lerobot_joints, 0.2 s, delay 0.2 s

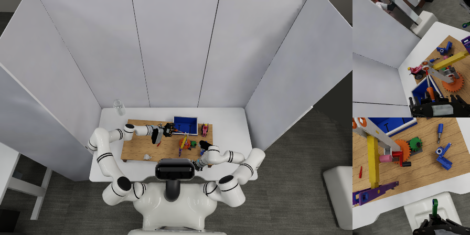R joints 36 81 -130 -128 -119 -85 282, 198 -124 199, 4 22 -97, -34 -91 -22, 7. L joints -67 -70 171 77 161 -22 178, 428 0 280, 28 -79 -55, -63 28 -72, 13. Camera -162 13 1510, 48 -2 -87, -1 -100 2
{"right_j1.pos": 35.6, "right_j2.pos": 80.9, "right_j3.pos": -130.4, "right_j4.pos": -128.3, "right_j5.pos": -119.4, "right_j6.pos": -84.8, "right_j7.pos": 282.0, "right_grip.pos": 11, "left_j1.pos": -66.7, "left_j2.pos": -69.8, "left_j3.pos": 171.1, "left_j4.pos": 76.6, "left_j5.pos": 160.8, "left_j6.pos": -22.0, "left_j7.pos": 178.2, "left_grip.pos": 22}

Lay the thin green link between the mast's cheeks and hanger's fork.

{"right_j1.pos": 43.4, "right_j2.pos": 79.6, "right_j3.pos": -128.9, "right_j4.pos": -129.1, "right_j5.pos": -114.0, "right_j6.pos": -87.7, "right_j7.pos": 270.2, "right_grip.pos": 0, "left_j1.pos": -66.7, "left_j2.pos": -69.8, "left_j3.pos": 171.1, "left_j4.pos": 76.6, "left_j5.pos": 160.8, "left_j6.pos": -22.0, "left_j7.pos": 178.2, "left_grip.pos": 0}
